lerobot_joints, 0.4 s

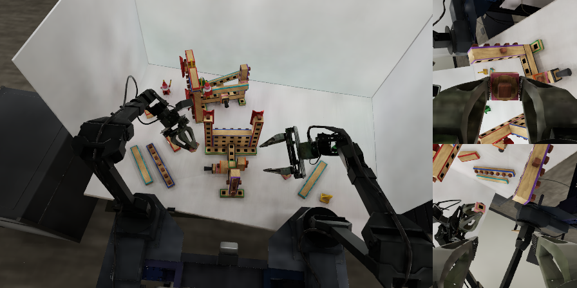R joints -1 -33 55 63 80 43, 167 -98 299, -1 87 -49, -91 -21 -36, 67. L joints -1 3 31 -43 92 40, 225 138 233, -46 -67 -58, 23 54 -81, 31. Camera -197 31 996, 50 3 -87, 7 -100 1
{"right_j1.pos": -1.4, "right_j2.pos": -32.8, "right_j3.pos": 55.0, "right_j4.pos": 62.9, "right_j5.pos": 79.6, "right_j6.pos": 43.1, "right_grip.pos": 98, "left_j1.pos": -1.1, "left_j2.pos": 3.5, "left_j3.pos": 31.4, "left_j4.pos": -43.4, "left_j5.pos": 92.4, "left_j6.pos": 40.1, "left_grip.pos": 45}

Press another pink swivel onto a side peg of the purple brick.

{"right_j1.pos": -0.3, "right_j2.pos": -30.5, "right_j3.pos": 56.4, "right_j4.pos": 67.7, "right_j5.pos": 79.7, "right_j6.pos": 45.4, "right_grip.pos": 100, "left_j1.pos": -1.3, "left_j2.pos": 0.8, "left_j3.pos": 35.9, "left_j4.pos": -49.4, "left_j5.pos": 93.8, "left_j6.pos": 40.5, "left_grip.pos": 0}
